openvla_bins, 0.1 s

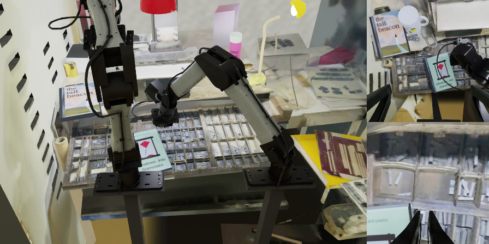R -86 13 1330, -19 44 88, 97 -7 24, 11. L -222 -220 1010, -3 40 91, 100 -3 4, 98. Camera 756, 0 -79 -61

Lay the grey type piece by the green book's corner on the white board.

129 132 129 128 130 127 33 128 128 128 128 128 128 255
